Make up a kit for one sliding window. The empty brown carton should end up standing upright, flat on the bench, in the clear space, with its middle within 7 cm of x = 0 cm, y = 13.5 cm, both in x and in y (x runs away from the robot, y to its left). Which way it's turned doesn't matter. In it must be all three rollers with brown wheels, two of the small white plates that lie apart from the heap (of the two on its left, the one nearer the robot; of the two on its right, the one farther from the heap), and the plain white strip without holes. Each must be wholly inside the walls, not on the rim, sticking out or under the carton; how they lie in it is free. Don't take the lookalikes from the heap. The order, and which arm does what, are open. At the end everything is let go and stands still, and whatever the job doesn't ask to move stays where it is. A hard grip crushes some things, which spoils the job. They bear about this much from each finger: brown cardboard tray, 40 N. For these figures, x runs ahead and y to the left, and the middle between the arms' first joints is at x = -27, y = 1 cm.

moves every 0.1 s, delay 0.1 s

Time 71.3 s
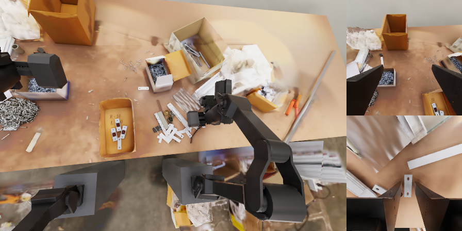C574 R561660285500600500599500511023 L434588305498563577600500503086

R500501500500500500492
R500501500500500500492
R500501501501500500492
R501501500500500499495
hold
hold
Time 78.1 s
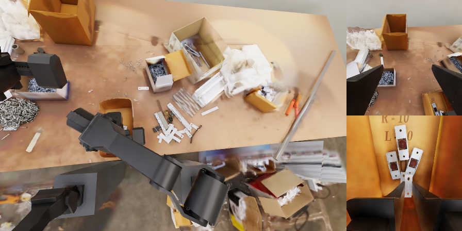C574 R474653262501600499599499511012 L434588305498563577600500503086

R499499500500500501507
hold
hold
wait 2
R500489499
R500478499
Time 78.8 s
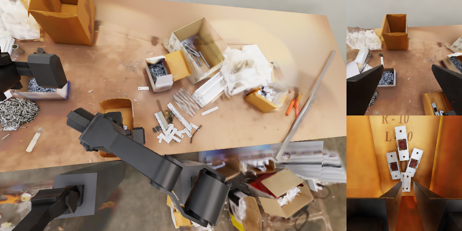C574 R474653262500600500599500511020 L434588305498563577600500503086

R501462501503504505500
R503454501505507509500
R513453507506509511500
R523458510506509511500
R517477507504506506500
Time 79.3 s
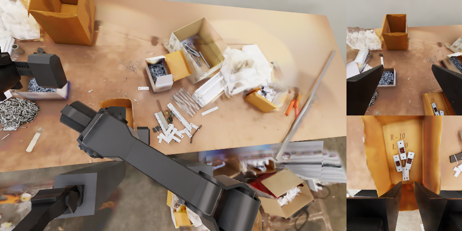C574 R478633264489599507599511502020 L434588305498563577600500503086

R506493501501502502500
hold
hold
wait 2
R501500503500501500500
R508501512500504499500
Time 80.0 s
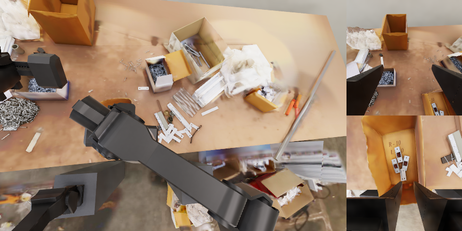C574 R481629265486599509599515499020 L434588305498563577600500503086

R516501523500508499500
R526503534499512499500
R535504541499515498500
R544504545498519498500
R554504546498521498500
